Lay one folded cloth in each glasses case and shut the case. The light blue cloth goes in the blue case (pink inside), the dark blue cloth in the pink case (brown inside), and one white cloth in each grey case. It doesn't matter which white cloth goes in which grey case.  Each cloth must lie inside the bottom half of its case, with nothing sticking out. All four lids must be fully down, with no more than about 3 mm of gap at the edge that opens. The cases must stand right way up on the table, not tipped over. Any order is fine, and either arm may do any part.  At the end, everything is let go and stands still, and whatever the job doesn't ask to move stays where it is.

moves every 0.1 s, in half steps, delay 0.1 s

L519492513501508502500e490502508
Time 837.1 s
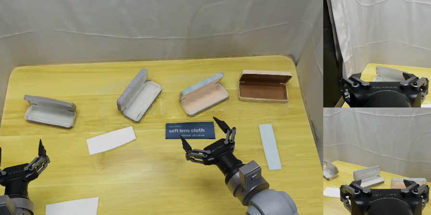C562 R522710352454528584588498548102e600686209 L408711341479527594597499522102e445702183

L573476546502528507500e464504526
L641458578505552514500e429504550
L694454582503570521500e401498569
L713474556498580531500e386486580
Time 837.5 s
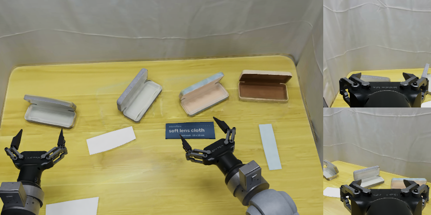C562 R522710352454528584588498548102e600686209 L433704353508525596599508489102e434701191

L702504520493582535500e381472582
L661538484486576538500e387462578
L611556463482564539500e400456567
L561558458483546533500e423458550
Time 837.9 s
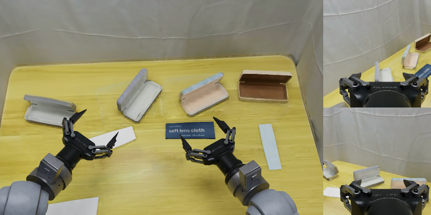C562 R522710352454528584588498548102e600686209 L468709351549541577574527439102e414696204

L527540470489526520500e454472527
L507520487496510507500e481488509
L502506499
hold
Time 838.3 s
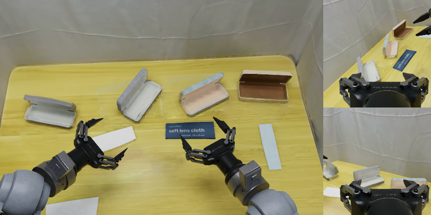C562 R522710352454528584588498548102e600686209 L471714348554548569564530430102e406691209

hold
hold
L502508492497504505500e490494506
L505532472490518516500e468478519
L498562444480532528500e444456533
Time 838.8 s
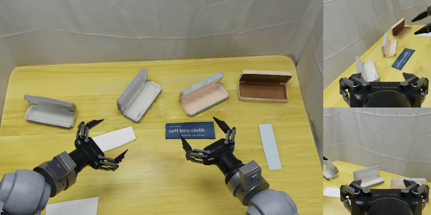C562 R522710352454528584588498548102e600686209 L472717345555553565559531425102e402688211

L470590418471538540500e424434538
L424604395461540548500e416416538
L376602381453534552500e417404532
L340584377453524552500e427402518
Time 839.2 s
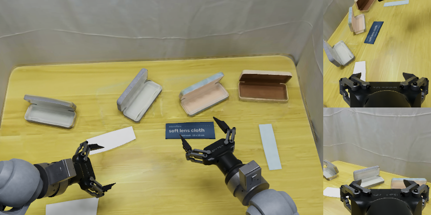C562 R522710352454528584588498548102e600686209 L459737324547583531526521406102e388674217

L335558382455516544500e440410507
L358532403464508534500e456428501
L406514440478504521500e476456498
L463504474490502508500e492482500
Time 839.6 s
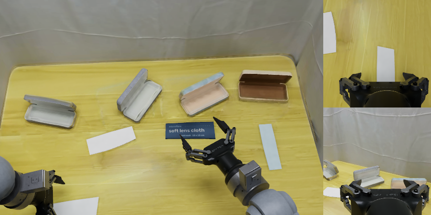C562 R522710352454528584588498548102e600686209 L431745304526596505516501401102e379660219

L493502496
hold
hold
hold
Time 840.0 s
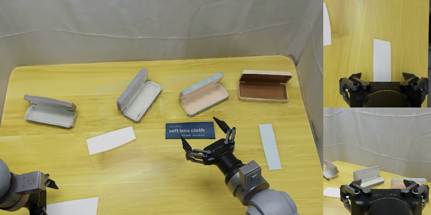C562 R522710352454528584588498548102e600686209 L430745303525597504516500401102e378659219

hold
L502514499500500506463
L502528499499500512463
L507530496497500512471
L504518499498500508490
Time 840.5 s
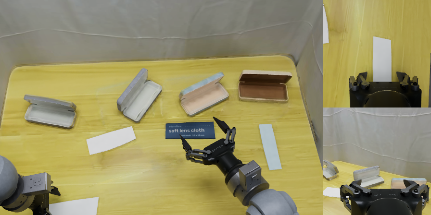C562 R522710352454528584588498548102e600686209 L430749303519598503516500401067e379660221

L500514500499500504493e497490512
L500514500499500502494e496488509
L496516499
L496516499
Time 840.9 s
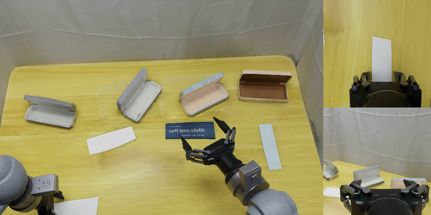C562 R522710352454528584588498548102e600686209 L431752303518598503515500401060e379660223

L500516500
L501516498
L501510498499500502473
L500506500501498502473
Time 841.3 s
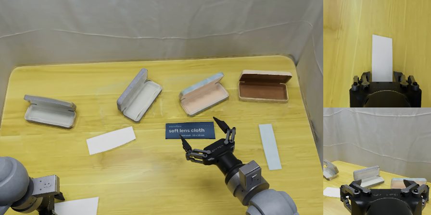C562 R522710352454528584588498548102e600686209 L430754303517599503516500401053e379660223

L502502499500500500481
L501504496500500500489e496492501
L501504496500500500489e495492503
L499504496500500500489
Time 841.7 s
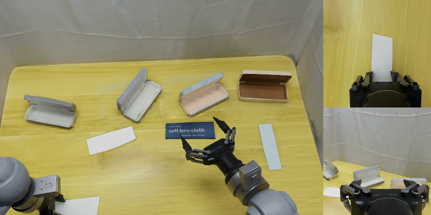C562 R522710352454528584588498548102e600686209 L431754304517598504516501401045e379660223

L499504496
L499504496
L499504496
L499504496
L499504496
L499502496
L499502498
L499502498
L499502496
L499502496
L499502498
L499502498
L499502496
L492476506
L488448515502504501490
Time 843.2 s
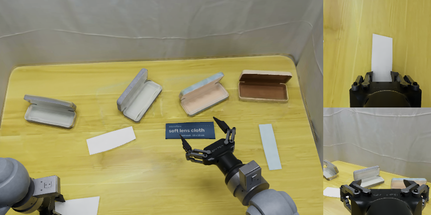C562 R522710352454528584588498548102e600686209 L431754303517598502516500401045e378658224

L470426550508508500490
L461424570511510499490
L454440575510508501490
L457456567510506501490e492468531
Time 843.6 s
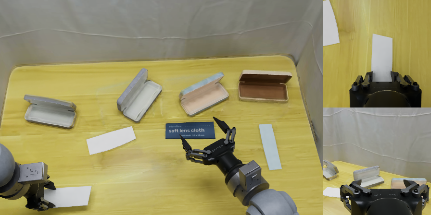C562 R522710352454528584588498548102e600686209 L424741313517598507509505401045e377654227

L463466561508506500490e494466531
L457470561508506500490
L458474564508508500490
L461474560508508500490
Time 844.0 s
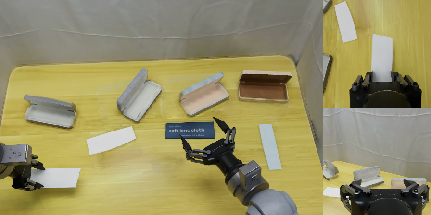C562 R522710352454528584588498548102e600686209 L417736324519598511503510401045e376649232

L460474566508508500490
L457478567508508500490e503476536
L458480565510506501490e501472535
L455486563510508501490
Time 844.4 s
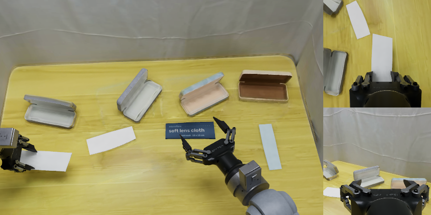C562 R522710352454528584588498548102e600686209 L409732337519597515496517401045e378647239

L458492564509510498490
L461494560508508500490
L471494540506502502490
L479492534506502500490
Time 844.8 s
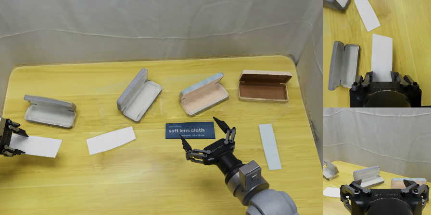C562 R522710352454528584588498548102e600686209 L402732347521596519490521403045e379646244

L481494534506506500490e505484522
L479492534506504500490e504482524
L480494528
L486494523502502501490
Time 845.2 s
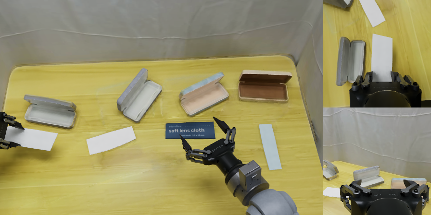C562 R522710352454528584588498548102e600686209 L399732352522595521487524404045e380644247

L492494521502504501490
L491494518504502501490
L490494516
L492494516502502499490
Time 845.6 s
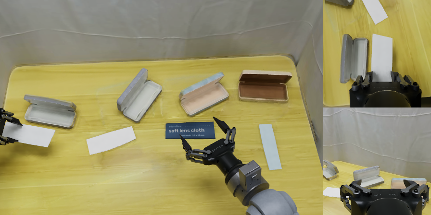C562 R522710352454528584588498548102e600686209 L397732355522595522486526404045e381644250

L493494517
L495494511
L498492508e498488501
L502492507e498488501
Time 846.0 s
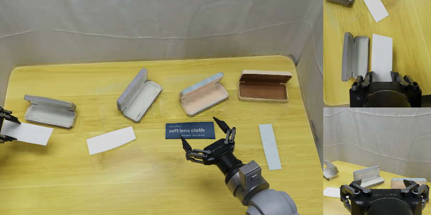C562 R522710352454528584588498548102e600686209 L396732356523595522485526405045e382644251

L498492506
L499494504
L499492504
L499492504
L499492504
L501492504
L501494504
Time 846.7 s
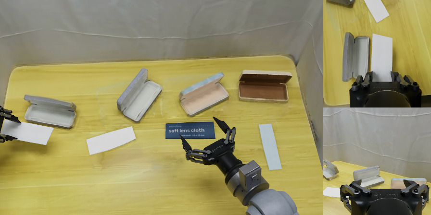C562 R522710352454528584588498548102e600686209 L396732356522595522485526405045e382643251

L501496502
L499496502
L499496502
L499496502
L501496502
L501496502
L499496502
L499496502
L499496502
L499496504
L513504530510502501490
L525514556520502501490
L527516546516502500490
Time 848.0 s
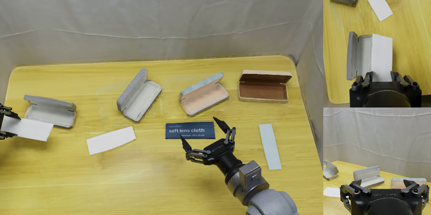C562 R522710352454528584588498548102e600686209 L398732362522593530484533407045e382644252

L526518544515500500490
L525516560518500501490
L527518546514502502490
L518526534510500501490
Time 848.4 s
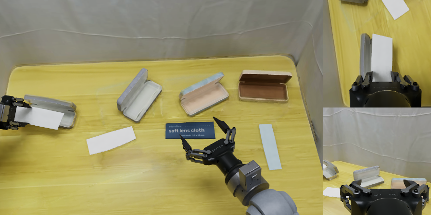C562 R522710352454528584588498548102e600686209 L403735372522589540483543411045e385647255

L512536534508500500490
L510546523
L504544516
L496540507
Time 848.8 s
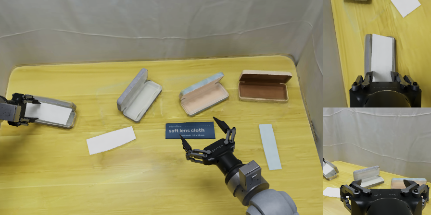C562 R522710352454528584588498548102e600686209 L405742378522588543483547413045e388650258

L500534506
L501520504500498500514
L500510500500498500505
L500504500
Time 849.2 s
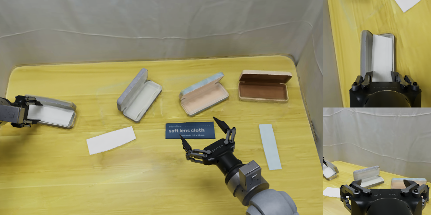C562 R522710352454528584588498548102e600686209 L405746379521588543484547413052e391652260

hold
hold
hold
hold
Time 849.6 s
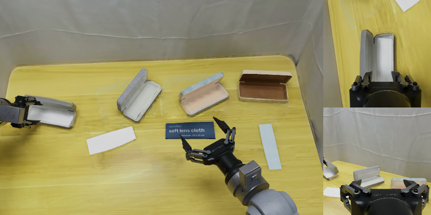C562 R522710352454528584588498548102e600686209 L405746379521588543484547413049e390652259

L501486496
L498470491
L491446487
L487432488
L476428488502502501460
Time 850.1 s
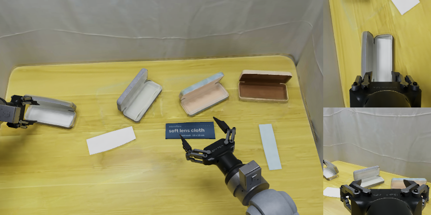C562 R522710352454528584588498548102e600686209 L403739376521588543484546413049e387649256

L466430487500502500460
L475456493500500500462
L491482502502500501481
L504500501500502500495
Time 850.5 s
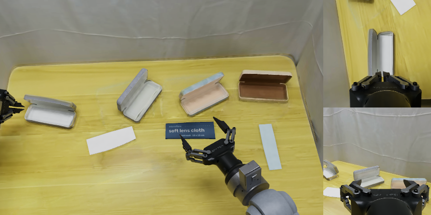C562 R522710352454528584588498548102e600686209 L398730374521588543484546413000e384645253

hold
hold
hold
hold
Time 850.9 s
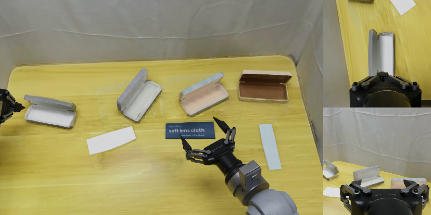C562 R522710352454528584588498548102e600686209 L398730374521588543483546413000e384646253

L527498513510500486500
L554496529519502474500
L560498530523502469500
L557496534523502469500
L543502549514500479500
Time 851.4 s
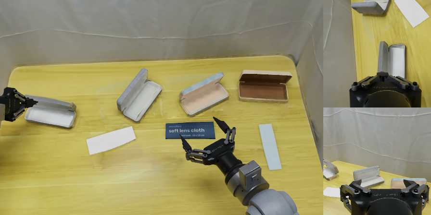C562 R522710352454528584588498548102e600686209 L410729381539574555492562422000e386650254

L529508561507500489500
L515502552505500495500
L492514521
L484532500
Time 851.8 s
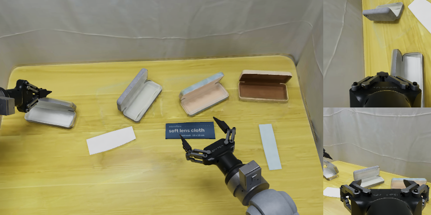C562 R522710352454528584588498548102e600686209 L415731390543570557495565424000e390653258

L492530481
L496524468
L490518460
L491526454
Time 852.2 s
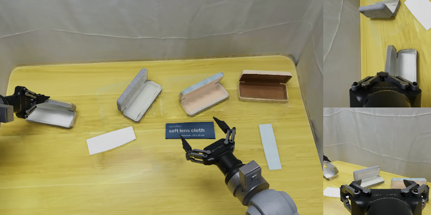C562 R522710352454528584588498548102e600686209 L413735385543570557496565424000e389655255

L492538450
L493540455
L497540466
L495538478
